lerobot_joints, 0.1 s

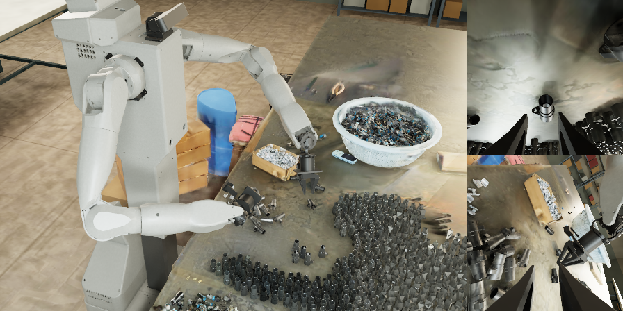R joints -14 -45 39 99 12 45 39, 465 -52 143, -2 96 -28, 50 25 83, 26. L joints 67 44 -98 -82 -126 -36 -22, 635 146 47, 20 -37 -91, 88 48 0, 32. Camera 899 -1446 1310, -29 77 -56, 94 35 0
{"right_j1.pos": -14.0, "right_j2.pos": -44.7, "right_j3.pos": 38.9, "right_j4.pos": 98.9, "right_j5.pos": 12.4, "right_j6.pos": 44.6, "right_j7.pos": 38.8, "right_grip.pos": 29, "left_j1.pos": 67.2, "left_j2.pos": 44.5, "left_j3.pos": -98.0, "left_j4.pos": -81.8, "left_j5.pos": -126.2, "left_j6.pos": -35.5, "left_j7.pos": -22.0, "left_grip.pos": 35}

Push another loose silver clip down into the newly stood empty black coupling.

{"right_j1.pos": -17.4, "right_j2.pos": -45.2, "right_j3.pos": 40.8, "right_j4.pos": 102.5, "right_j5.pos": 16.3, "right_j6.pos": 46.9, "right_j7.pos": 43.4, "right_grip.pos": 29, "left_j1.pos": 67.2, "left_j2.pos": 44.5, "left_j3.pos": -98.0, "left_j4.pos": -81.8, "left_j5.pos": -126.2, "left_j6.pos": -35.5, "left_j7.pos": -22.0, "left_grip.pos": 35}
